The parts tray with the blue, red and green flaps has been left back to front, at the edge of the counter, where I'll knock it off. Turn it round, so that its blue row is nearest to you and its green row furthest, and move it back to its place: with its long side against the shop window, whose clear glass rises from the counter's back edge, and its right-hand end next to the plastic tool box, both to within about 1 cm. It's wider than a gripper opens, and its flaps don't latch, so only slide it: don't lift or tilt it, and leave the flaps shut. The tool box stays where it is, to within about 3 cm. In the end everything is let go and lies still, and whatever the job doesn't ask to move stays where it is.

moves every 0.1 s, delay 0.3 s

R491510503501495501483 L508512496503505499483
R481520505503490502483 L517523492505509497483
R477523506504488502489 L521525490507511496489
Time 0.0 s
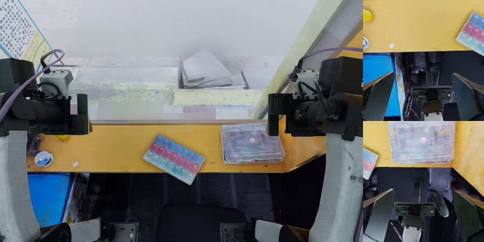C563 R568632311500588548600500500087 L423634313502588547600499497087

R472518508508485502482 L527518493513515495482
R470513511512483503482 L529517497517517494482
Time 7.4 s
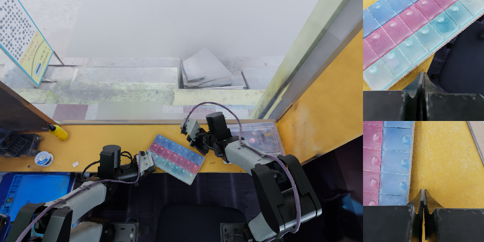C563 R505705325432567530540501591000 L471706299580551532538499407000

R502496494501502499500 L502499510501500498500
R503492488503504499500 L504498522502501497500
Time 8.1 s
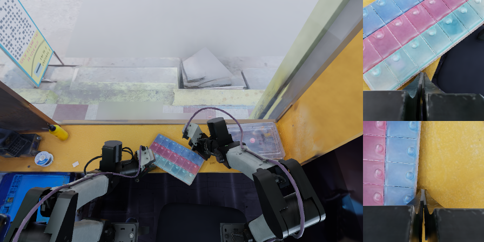C563 R508706319435569532544501590000 L471708305581550530538493408000

R499489479503508502500 L508494535506500496500
R492488480503508502500 L509494533505500496500
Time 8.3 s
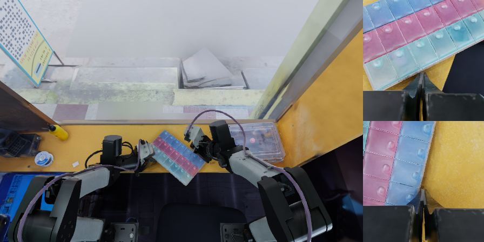C563 R510706317436569534547500588000 L472708310582549530538493408000

R489488480503509503500 L510494532505499496500
R484488483503511503500 L512495530504499496500
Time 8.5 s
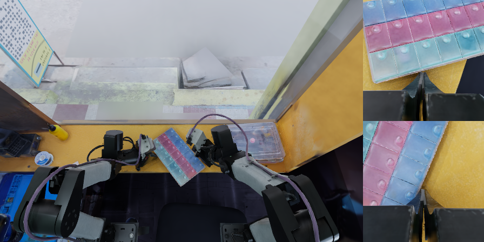C563 R511706314438569536550499587000 L472708314583548530537494407000

R481489485504512504500 L514495528504499496500
R475486492505513504517 L514495527504500496500
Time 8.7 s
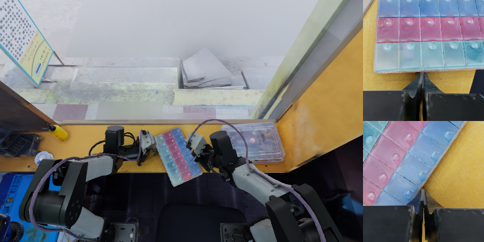C563 R510706310439570538552499585000 L473708319583547531537495407000

R473483498506515505517 L513495524503500495500
R468479506507516507532 L512496520503501496500
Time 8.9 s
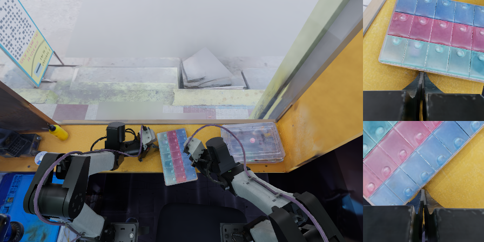C563 R507706304441570541556499583000 L474708324583545532538495408000

R465477511508516509519 L510498515502501496500
R462477517509516510529 L506501504500501498500
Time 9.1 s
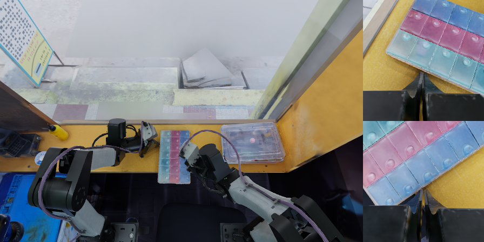C563 R503706301443570543559499580017 L475708328584544533539496408000

R458478522510516511518 L503504495497501500500
R456476528511518512528 L493496489496498501500
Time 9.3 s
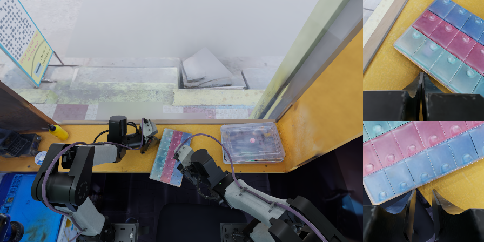C563 R498705299444568547563499577035 L475708331584543534539496408000

R455474531513519514518 L485488484494496502500
R458473530514520514528 L474481481494493502500
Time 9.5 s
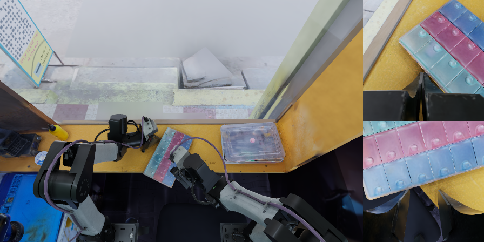C563 R494706299446568550567499574053 L475708332584542534539496408000

R461472528514520514518 L464478481495491502500
R468472525513518513511 L467486480495492501500
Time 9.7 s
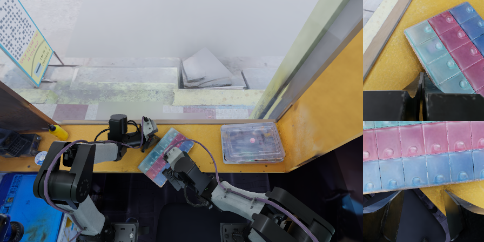C563 R489707300448566554570498571065 L475707331584543533539495408000

R472475523511518510500 L468489482496492501515
R475480520510519508500 L468487483496492501515
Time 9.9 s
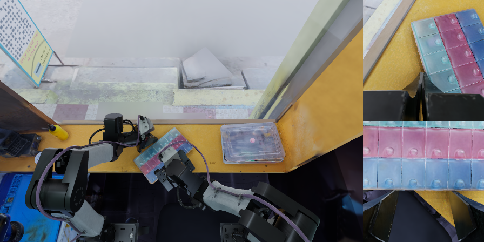C563 R483707302451562561577498564087 L469701330581544538545495411000

R478483517509517506500 L473486486498494501512
R481486516508519505500 L471483489499493501515
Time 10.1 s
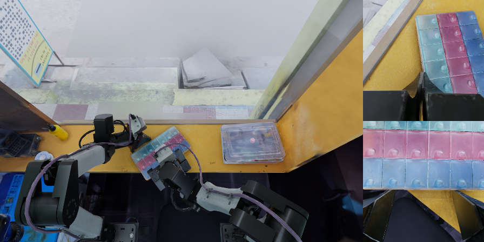C563 R479705303453558567581498559087 L463699329579545542549494413002

R483487517507521503500 L470484489499493501514
R486488516506520502500 L472485491500493501509
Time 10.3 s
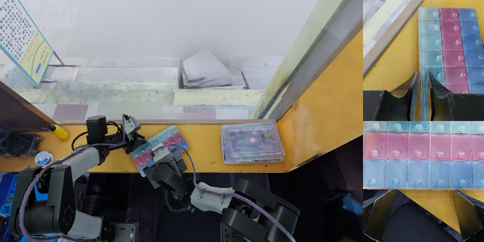C563 R476705304456556570584498554087 L459697328577545545553493415015

R488490515505520500500 L469483492501493501515
R492493516504522499500 L468482492501492501515
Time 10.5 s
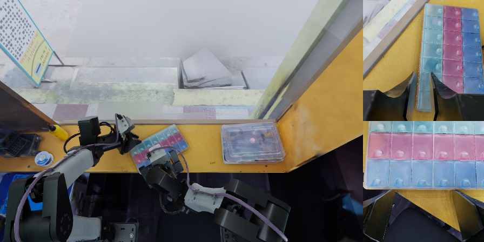C563 R472705306462553576589498546087 L453694327574546549558493419028

R494494514504519498500 L472484493501494501510
R496495516503520498500 L470484494501493502516
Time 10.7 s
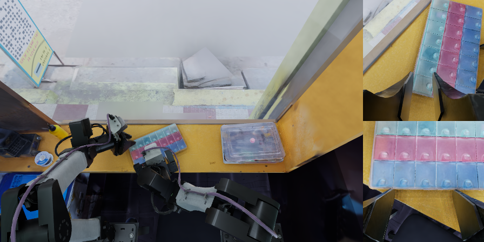C563 R469704307467551579592498539087 L447692326571547552562493422034

R498495518502522497500 L468485494501492502515
R499495517502519497500 L473487494501493502509
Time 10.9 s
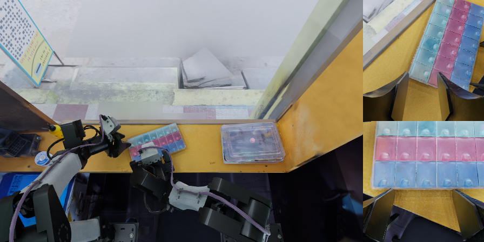C563 R466703309472550582594498533087 L443691326569547555566493425043

R500495519502519496500 L470490495501493502515
R502495520502520496500 L467492495500492502515
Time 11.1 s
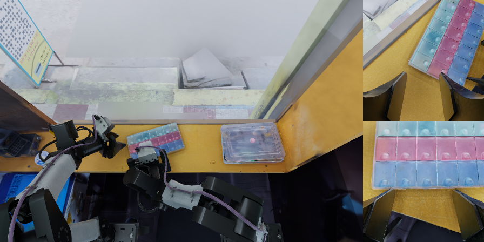C563 R464703311479550584597498526087 L438689325566548558569493428054

R502496518502518495500 L471494496500493501509
R502496515502515496500 L469496495500492501515
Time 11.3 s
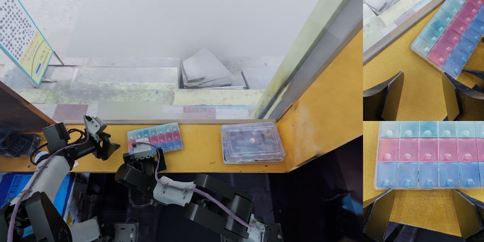C563 R462703314485550586598499517087 L432688324562549562573494432061

R504496513502512496500 L468498495499492501515
R504495512502509496500 L472499496499493501510
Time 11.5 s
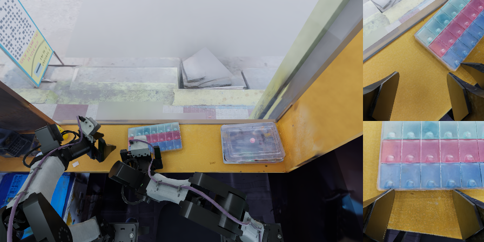C563 R459702316491549587600500510087 L426687324558549565577494436072

R506495509502506497500 L476499497499494501500
R509495505502503498500 L482501496499495500500
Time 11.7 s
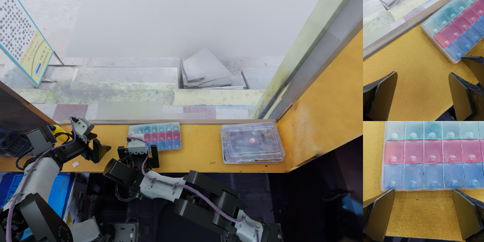C563 R457702318496549587600501504087 L421687323554550568580495440082

R513494499501501498500 L486501497499495500500
R516494493500499497500 L490502499500496501500
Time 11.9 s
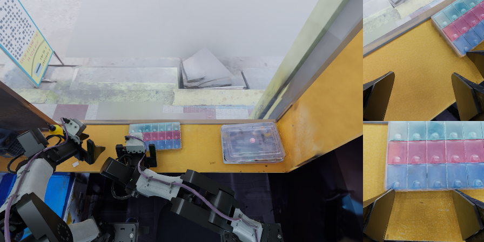C563 R456702319498549587600501502087 L415686323549550571583496445087

R528485490499496497500 L500503501500496501500
R532469489499493499500 L506505502501495502500
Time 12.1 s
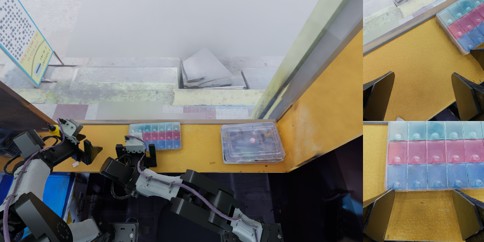C563 R456702319498549587600501502087 L413686322548550572585496447087

R528458492499491502500 L508506502501495502500
R528457496499491502500 L511506501501494502500
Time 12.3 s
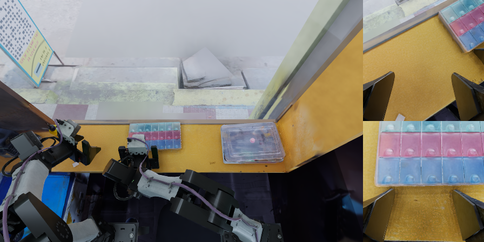C563 R461707316500551586600497502087 L411686322547550573585496448087

R532464497499490501500 L511504503502494503500
R538471494497489498500 L512505502502494503500
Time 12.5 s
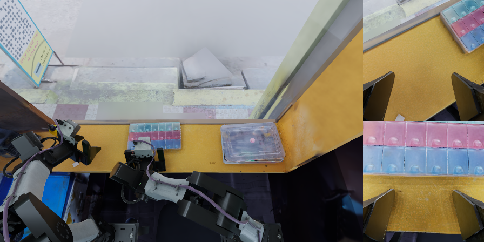C563 R467702314497553585600497506087 L413688321546550573586495450087

R528477496498491498500 L508503502502494503500
R526477497498490499500 L508503503502494503500
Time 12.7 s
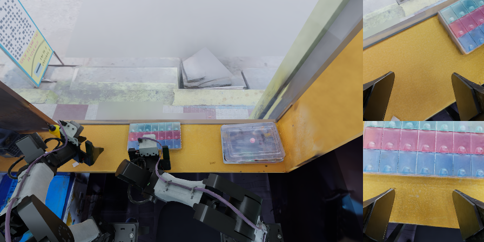C563 R470698314494553584600499508087 L414688321545550574587495451087

R530479495497489498500 L510504503502493503500
R541480492496489496500 L515505502502493503500
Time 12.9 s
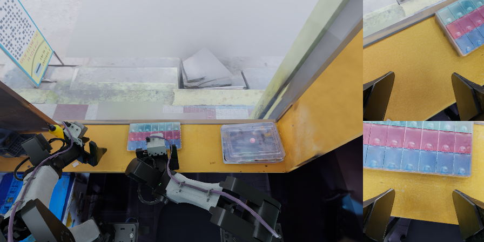C563 R478695313491556582599497513087 L417689321544550574588495452087

R532479495498490498500 L511504502503493503500
R532480494497489497500 L509503503503493503500
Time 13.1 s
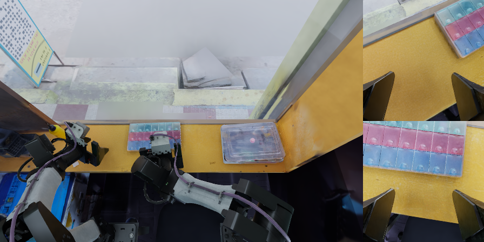C563 R482694312488558581599497517087 L419690321543550575588495453087

R536485491495488495500 L510503504504492503500
R543485490494488494500 L514504503503492503500
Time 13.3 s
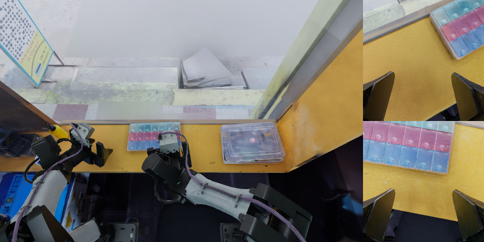C563 R488690312485558580598498520087 L423691321542551575589495454087

R535487490495489495500 L511502503504493503500
R532484490496488496500 L509501504504492503500
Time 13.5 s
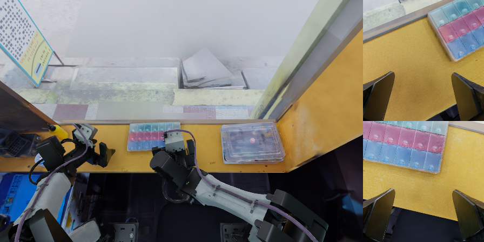C563 R493689312482560578597498524087 L424692321541551576589495456087

R534483489495486497500 L510502504505491502500
R540479489495485497500 L515504502504492502500
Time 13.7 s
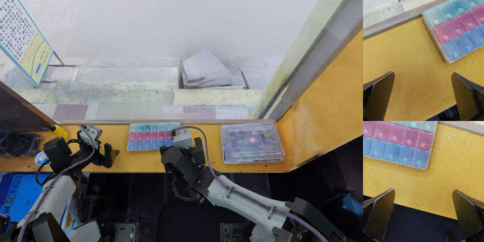C563 R498687312481561577597498525087 L427694320540552576590495456087

R528483490497487498500 L508501503504492502500
R525485488497486497500 L506499505505492502500
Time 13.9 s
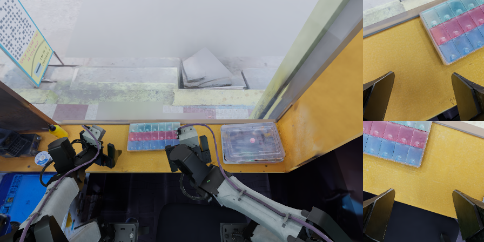C563 R504684311478563574595498530087 L430695320539552576590495457087

R528487486496485497500 L507500505505492502500
R537482487496485497500 L513504502504493502500
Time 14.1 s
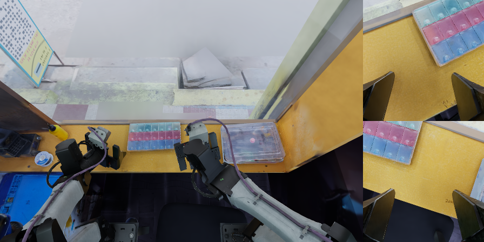C563 R511679312475563574595499532087 L434697319538553576591494458087

R527482489498487498500 L508501502504494502500
R524484490498487499500 L505498504505494502500
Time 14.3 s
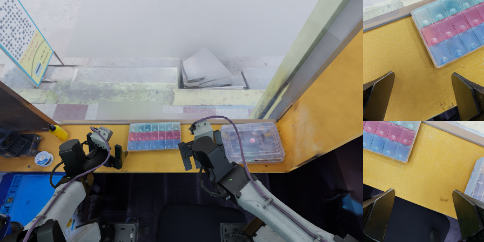C563 R514678311472565571593499537087 L435697319537553577591495459087

R527483494498489499500 L505496506506495502500
R533477498500492500500 L509497504506497502500
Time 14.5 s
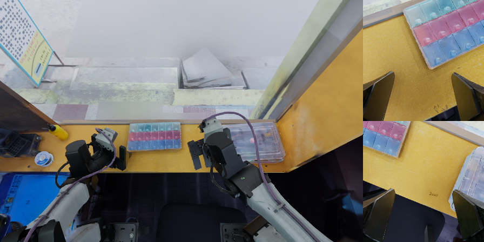C563 R521676311472566570593499538087 L439699318537554576591494459087

R525473499503492501500 L507498504505498501500
R517474497504491501500 L503497505505497501500
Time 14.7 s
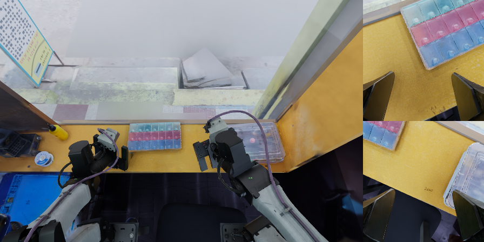C563 R526677311470569566591500541087 L440699319536554576591495460087

R513478497503491500500 L501496505505497501500
R513479498503492500500 L501497505505497501500
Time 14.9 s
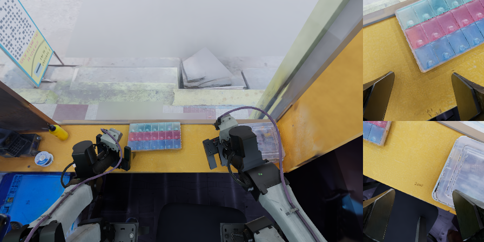C563 R532675312471569566592501540087 L442699319537553576591495458087

R511478499504493500500 L501497505505497501500
R508480498504493500500 L500497505505497501500
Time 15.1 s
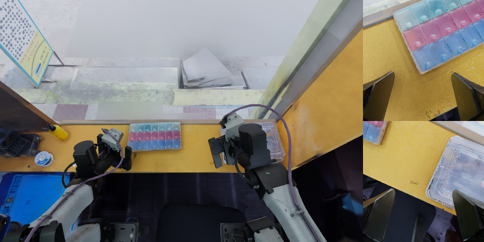C563 R535674312470570565591501541087 L442699319538553576591496458087

R506482498504494500500 L500498504504497501500
R505482498504494500500 L499499503503496501500
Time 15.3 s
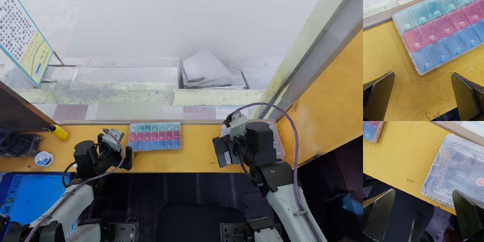C563 R538673312470570565591501542087 L443698319538552577590496458087

R505481499504495500500 L500499503503497501500
R505480500504495500500 L500499503503497501500
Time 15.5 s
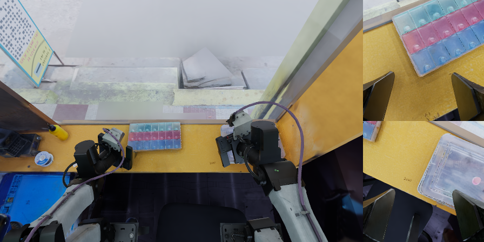C563 R540672312469570564591501542087 L443698320538551577590497457087

R505481500504495500500 L499499503504497501500
R502484500504495500500 L499499503504497501500
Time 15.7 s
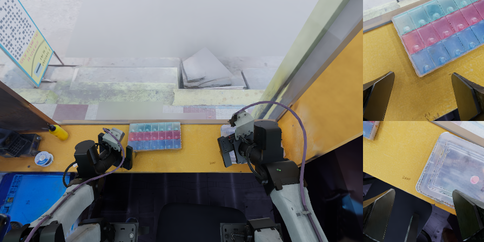C563 R541672312469570564590501543087 L443698320538552577590497457087

R500486499503495500500 L499499503504496501500
R498487499503496500500 L499500503503496501500
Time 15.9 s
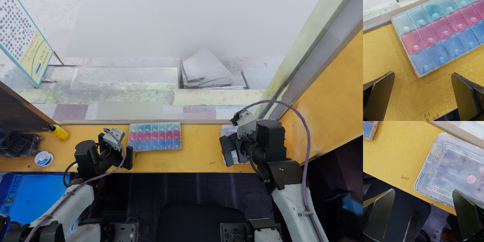C563 R542670313469570565590501543087 L443698320538552577590497457087

R498487499503496500500 L498499503503497501500
R498487499503497500500 L497498504502497501500
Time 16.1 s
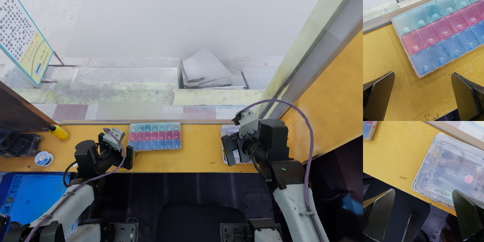C563 R543670313469570565590501543087 L443698320538551577590497457087

R498487499503497500500 L498498503
R498488500503497501500
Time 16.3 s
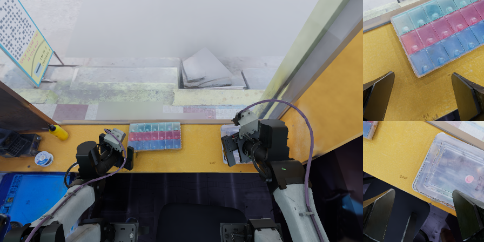C563 R543670312468570564590501544087 L443698320537551578591498458087

R499491499503498500500
R500494499
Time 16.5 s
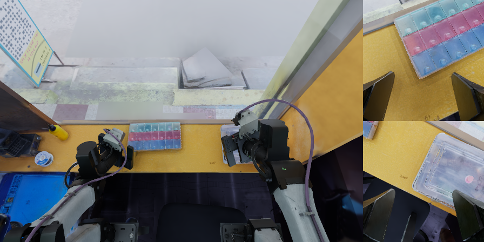C563 R542669312468569564590500544087 L443698321535550579592499460087

R500496499
R500498500
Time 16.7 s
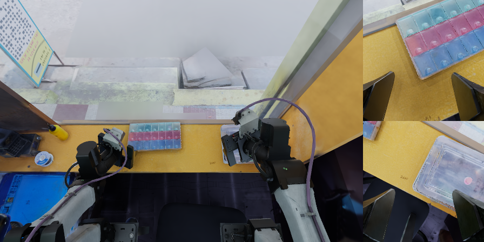C563 R542668313467569565589500545087 L443698321535550579592499460087

hold
hold
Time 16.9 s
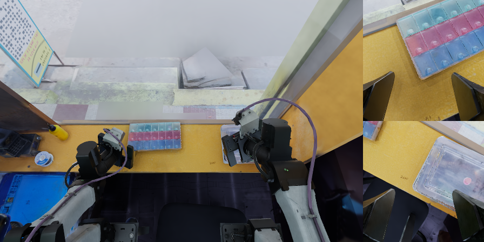C563 R542667312466568565589500546087 L443698321535550580592499460087

hold
L508500500503499500500
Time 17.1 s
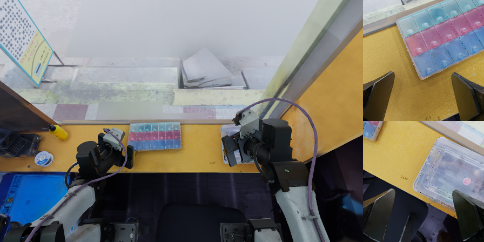C563 R542667312466568565589500546087 L443698321535550580592499460087

L515499501505498500500
L516503507506498499500
L510504516507498499500
L504505521506496499500
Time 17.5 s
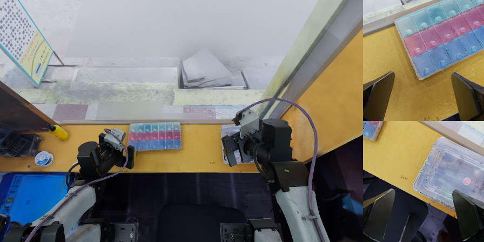C563 R542667312466568565589500546087 L445699320535550579591499460087

L504501521505495500500
L513494518505495499500
